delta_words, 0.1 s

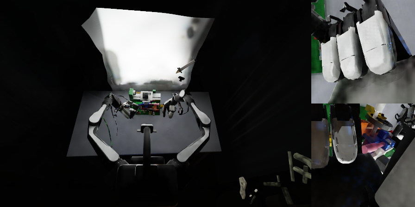R 123 1168 570, -60 21 -77, 35 -80 -49, 89, tips 34 133 70, 39 17 79, 26 76 4, 40 74 -8, 53 73 -26. L -119 1175 659, 55 46 70, 30 66 -68, 0, tips 37 -85 66, 35 -58 67, 20 -73 12, 33 -72 -2, 47 -71 -16. Camera 1301, 2 86 51, 100 -2 0

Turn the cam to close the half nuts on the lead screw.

R tipaway 0 open 5t500499500i500501500m500500500 L right 1 down 1 near 1 tipleft 1
